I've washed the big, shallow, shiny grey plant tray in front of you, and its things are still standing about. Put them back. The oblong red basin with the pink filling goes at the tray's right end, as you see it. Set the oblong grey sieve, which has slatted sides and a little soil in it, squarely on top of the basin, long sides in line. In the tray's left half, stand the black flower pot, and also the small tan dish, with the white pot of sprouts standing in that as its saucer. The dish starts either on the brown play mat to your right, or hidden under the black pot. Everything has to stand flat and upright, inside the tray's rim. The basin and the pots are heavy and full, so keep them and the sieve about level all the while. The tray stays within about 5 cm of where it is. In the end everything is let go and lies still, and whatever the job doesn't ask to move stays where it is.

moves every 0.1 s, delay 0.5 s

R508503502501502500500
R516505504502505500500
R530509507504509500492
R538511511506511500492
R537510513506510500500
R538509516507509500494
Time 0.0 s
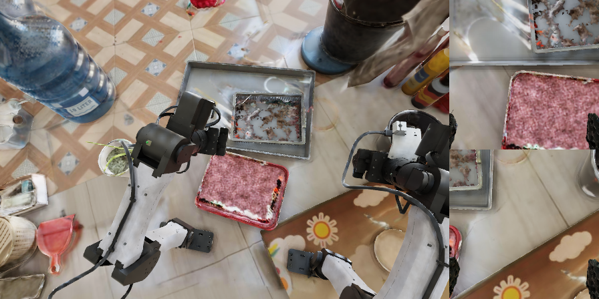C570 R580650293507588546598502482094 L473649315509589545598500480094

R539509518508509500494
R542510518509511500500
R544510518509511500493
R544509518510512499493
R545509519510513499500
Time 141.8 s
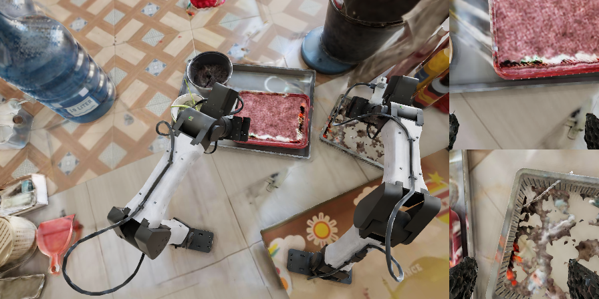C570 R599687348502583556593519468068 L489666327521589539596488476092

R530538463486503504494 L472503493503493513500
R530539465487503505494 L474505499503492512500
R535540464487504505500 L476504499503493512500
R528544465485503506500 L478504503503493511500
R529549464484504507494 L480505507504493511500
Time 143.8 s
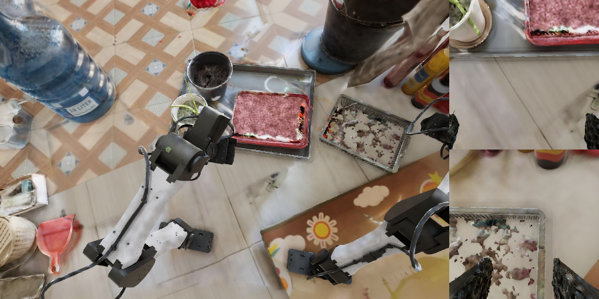C570 R647683332516578560587517453046 L477659312507590543598502480091

R496556471484501513500
R493556472483501513500
R492556473483501513500
R492556473484501513500
R492556473484501513500
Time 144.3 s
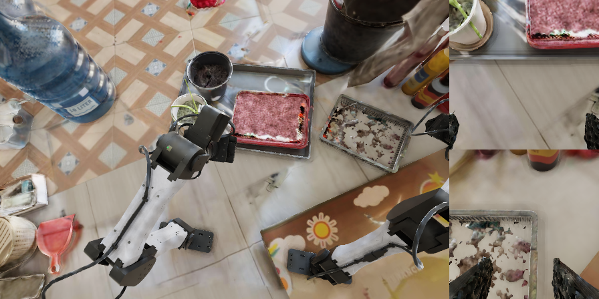C570 R650683331517578560586518453046 L477659313507590544598502481091

R492552474485501512500
R490540477487501510500
R489526483490501507500
R491512490494501504500
R495505495497501502500
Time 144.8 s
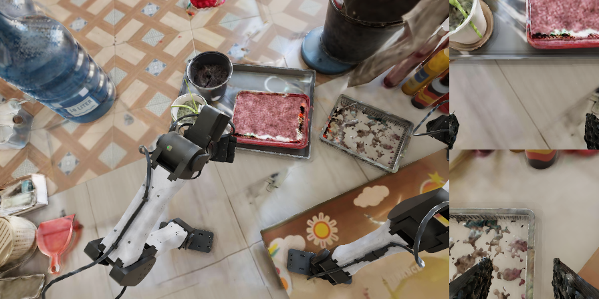C570 R651687329515580558586518452046 L477659313507590544598502481091

R497502498
hold
R499498501
R500498501
R500498501
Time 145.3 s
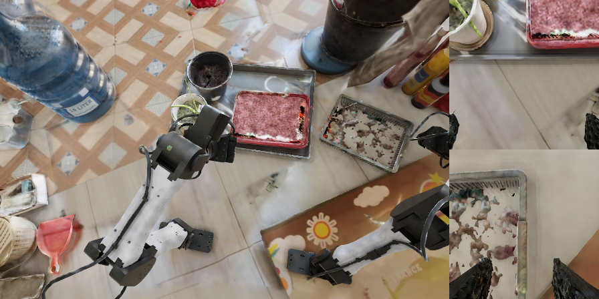C570 R649697324508587549584521449046 L477659313507590544598502481091

R500497501
R500498501
R500498501
R500498501
R500497501
R501497501
R501497501
R501497501
R501497501
R501497501
R499504502498499501500
R498510503496499502500
R496523503492498505500
R495536505488497507500
R491544505489497506500
R488543502491497505500
R490529500494498503500
R494526500497499501500
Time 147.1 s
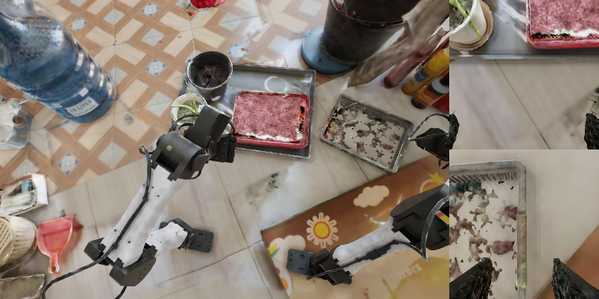C570 R649698323507588547583520449046 L477659313507590544598502481091

R497527502
R497529502
R499522506
R501517507
R500517506
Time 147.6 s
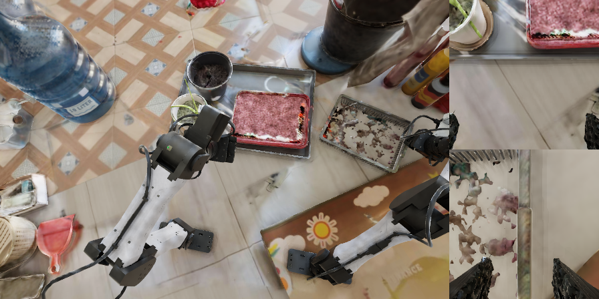C570 R646708324501592539583521449046 L477659313507590544598502481091

R500518505
R499520504
R499520504
R499520504
R498518504
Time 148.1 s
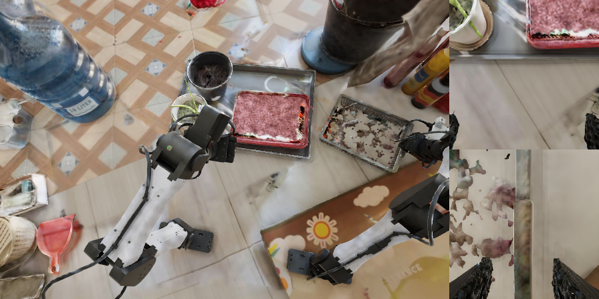C570 R645714324501592539584521449046 L477659313507590544598502481091

R499516503
R499515503
R499515502
R499515502
R498513501
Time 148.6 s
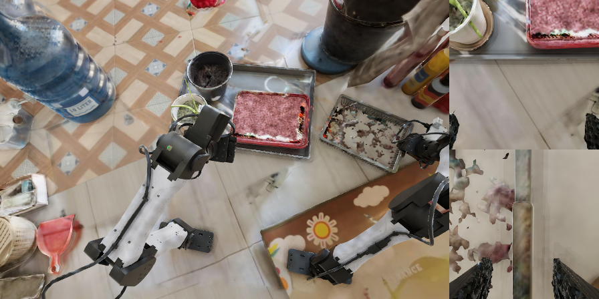C570 R645716325501592539584520449046 L477659313507590544598502481091

R499509500
R500503500
hold
hold
hold
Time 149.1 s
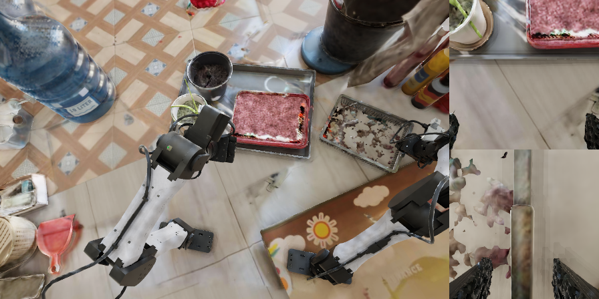C570 R644719325501592538584520449046 L477659313507590544598502481091

hold
R500499500500500500460
R500499500500500500460
R500499500500500500475
R501499500500500500493
R501500499499500500494
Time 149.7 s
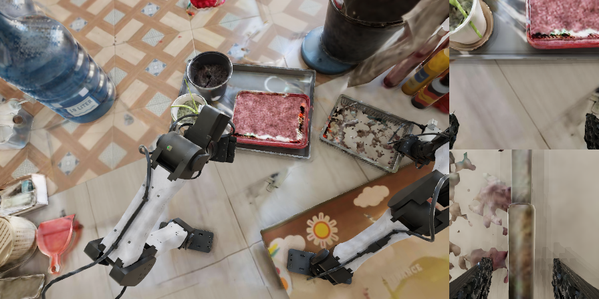C570 R644720325501593538584520449046 L477659313507590544598502481091

R501499499499500500494
R501491500
R501482500500500501494
R500468500
R499458499501500502494
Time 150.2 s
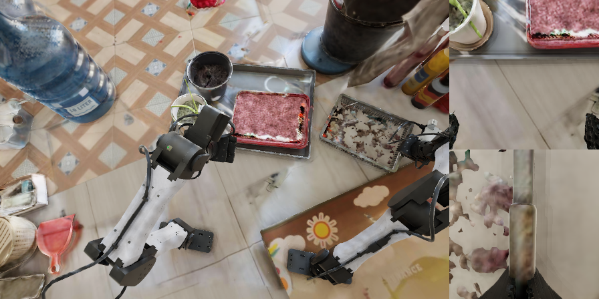C570 R644720326500592538584521449007 L477659313507590544598502481091

R497451498501500503494
R495446497501500504494
R489446497501499505494
R483448497501499506494
R468466499500497507494
R455480503499495508494
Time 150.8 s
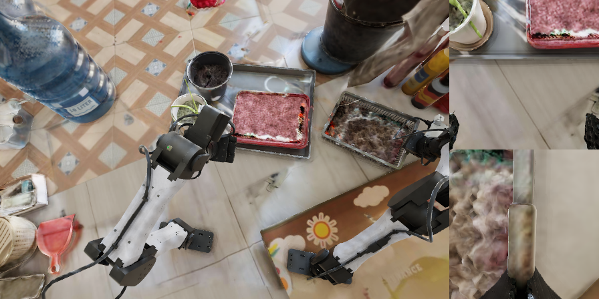C570 R646711327502592538584520449006 L477659313507590544598502481091

R452487506500494507494
R448482510502493505494
R449473511504494502494
R452467513507494500494
R467466513508496498494
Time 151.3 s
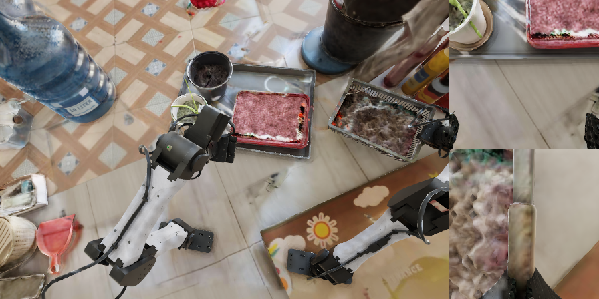C570 R644698328501592539584520450006 L477659313507590544598502481091

R468470515509496498494
R466474515508496498494
R460477514507496499494
R467474514508496499494
R467473516508496498494
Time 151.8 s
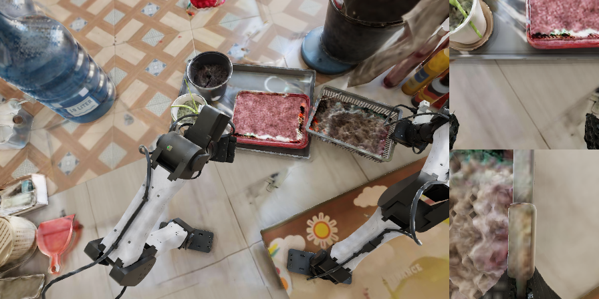C570 R623700331491594532587523457006 L477659313507590544598502481091

R466473515509497498494
R461474515508496499494
R467474513508497499494
R466474515508496499494
R466475514508497499494
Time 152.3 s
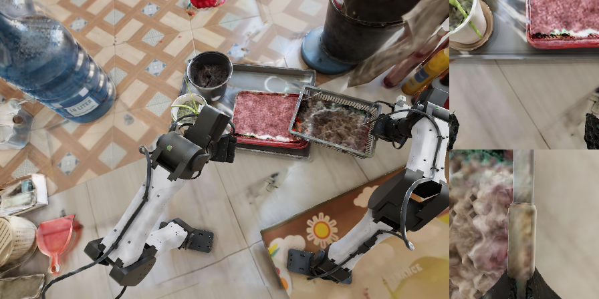C570 R610701336489594532590523464006 L477659313507590544598502481091

R461476514507496499494
R467475512507497499494
R466474513508496499494
R465475513508497500494
R461475514508496500494
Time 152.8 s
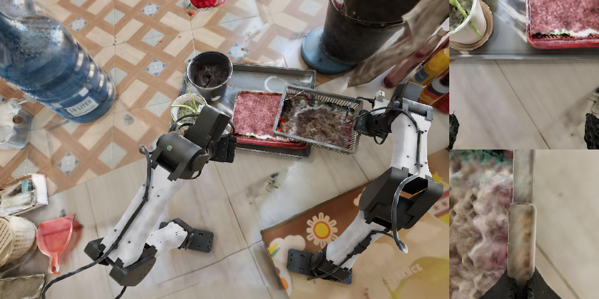C570 R597701340487594532592523469006 L477659313507590544598502481091

R467475513508497500494
R466476514507495500494
R469477515507496500494
R472478515507496500494
R474481515507497501494
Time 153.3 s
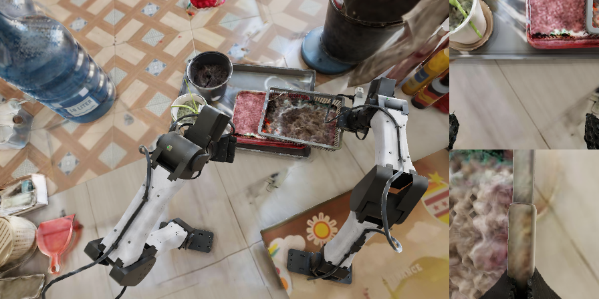C570 R582702345485594531594523476006 L477659313507590544598502481091

R479484514507499501494
R484488512507500501494
R487489512507501501494
R490490509506501501494
R491493506505501501494
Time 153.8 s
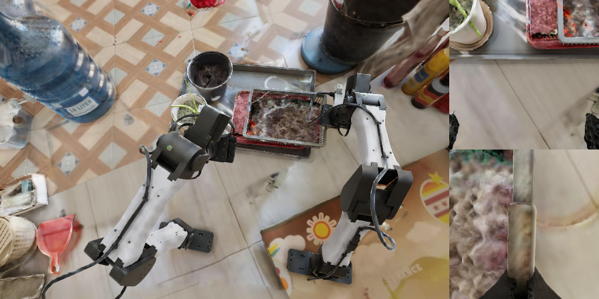C570 R569701348483594530596522483006 L477659313507590544598502481091

R492496505504501501494
R492497504504500501494
R492496505504500501494
R491497505504500502494
R493496505504500502494
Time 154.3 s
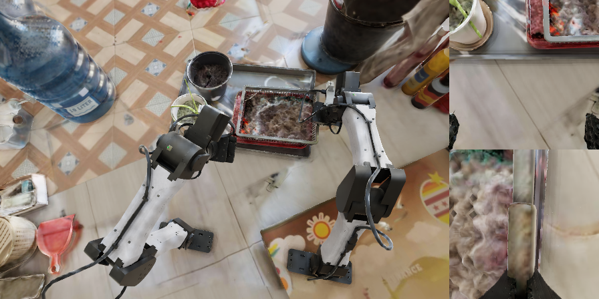C570 R564701350484593533596522484006 L477659313507590544598502481091

R494495504504500502494
R496493504504500502494
R496493504503500502494
R496492504503500502494
R496492504503500502494
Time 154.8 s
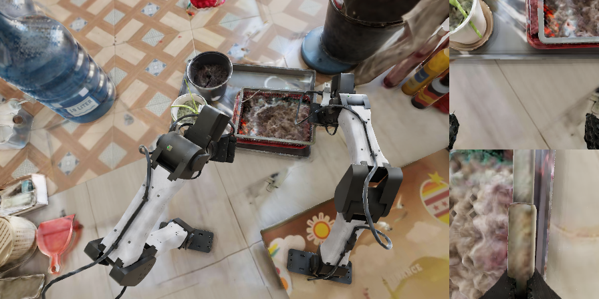C570 R562703351484593533596522484006 L477659313507590544598502481091

R496492504503500501494
R496492503503500501494
R496493502503500501494
R498494501
R499494500
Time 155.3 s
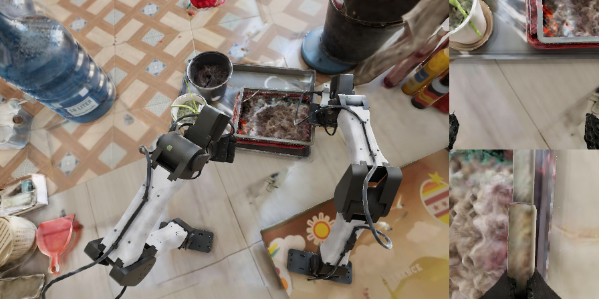C570 R562703351484593533596522483006 L477659313507590544598502481091

R499493500
R499493500
R500493500
R500494500
R500496500
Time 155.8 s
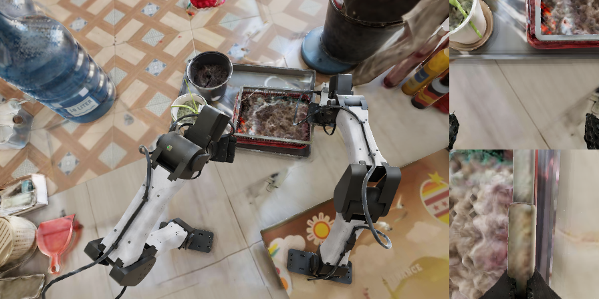C570 R561704352484593534596523483006 L477659313507590544598502481091

hold
hold
hold
hold
R497504501500498500494
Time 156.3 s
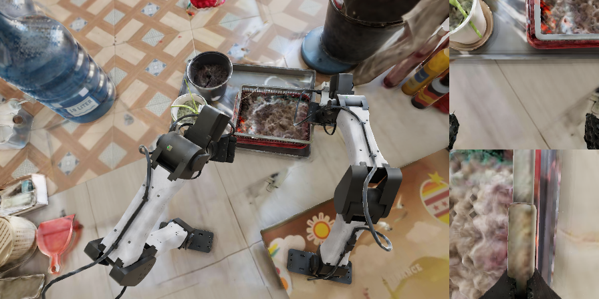C570 R561702352483592536596524484006 L477659313507590544598502481091

R494507503
R493508504500497500494
R493508504499497500494
R494511503
R496514503
R497517504
R497517503
R497519502
